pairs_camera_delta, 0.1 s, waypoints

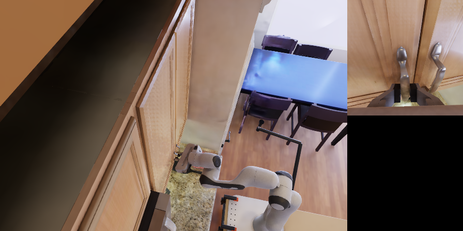R 26 263 1603, -78 1 63, 43 -72 55, 14. Camera 2039, 0 -60 -80

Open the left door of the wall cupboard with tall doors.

position x=+24 y=+9 z=-7 rotation rx=+0.0 ry=-0.2 rz=+0.0 grip=-9
